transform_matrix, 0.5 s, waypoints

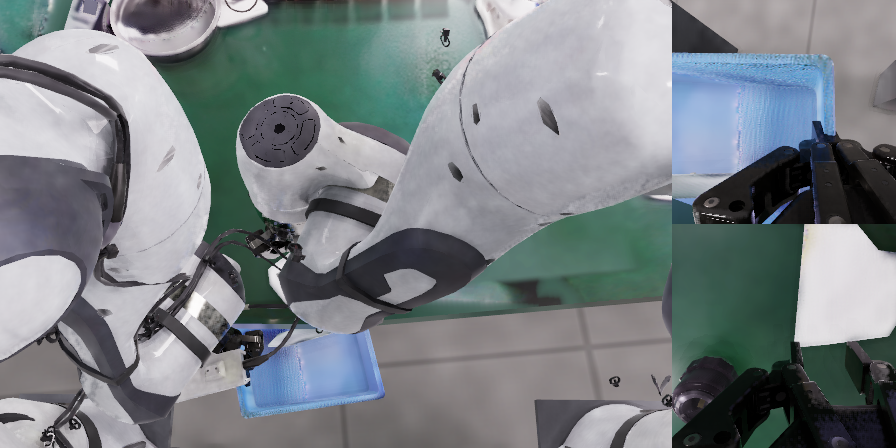R 278 67 39, 5 3 -100, -52 85 0, 37. L 108 154 -59, -31 -29 -91, -24 95 -22, 3. Camera 4 -6 863, 34 3 -94, 1 -100 -3
right matrix: -0.850 -0.524 0.051 0.278 -0.524 0.851 0.028 0.067 -0.058 -0.003 -0.998 0.039; gripper: 0.037
left matrix: -0.919 -0.244 -0.311 0.108 -0.154 0.946 -0.287 0.154 0.364 -0.216 -0.906 -0.059; gripper: 0.003

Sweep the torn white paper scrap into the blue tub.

right matrix: -0.780 -0.624 0.043 0.283 -0.623 0.781 0.034 0.103 -0.054 -0.001 -0.999 0.027; gripper: 0.038
left matrix: -0.917 -0.247 -0.314 0.109 -0.155 0.944 -0.291 0.169 0.368 -0.218 -0.904 -0.059; gripper: 0.000
